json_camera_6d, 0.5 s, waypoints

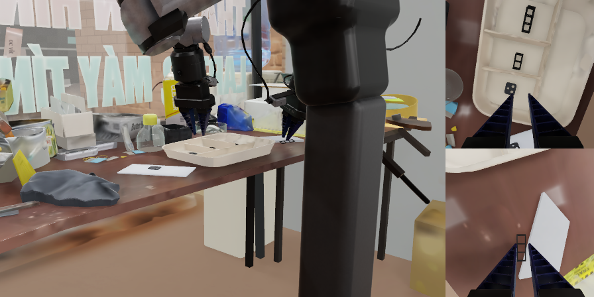R 206 -40 1420, -31 90 31, -44 -43 79, 21. L -67 -48 1222, 15 89 44, 87 9 -49, 27. Camera 285, 0 -98 -21
{"right": {"position": [0.206, -0.040, 1.420], "rotation": [-0.843, -0.110, -0.526, -0.437, -0.430, 0.790], "gripper": 0.021}, "left": {"position": [-0.067, -0.048, 1.222], "rotation": [0.473, -0.455, 0.755, 0.868, 0.094, -0.488], "gripper": 0.027}}

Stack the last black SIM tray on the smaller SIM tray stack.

{"right": {"position": [0.207, -0.030, 1.422], "rotation": [-0.845, -0.110, -0.523, -0.435, -0.426, 0.793], "gripper": 0.020}, "left": {"position": [-0.147, -0.018, 1.110], "rotation": [0.266, -0.481, 0.835, 0.960, 0.055, -0.275], "gripper": 0.034}}
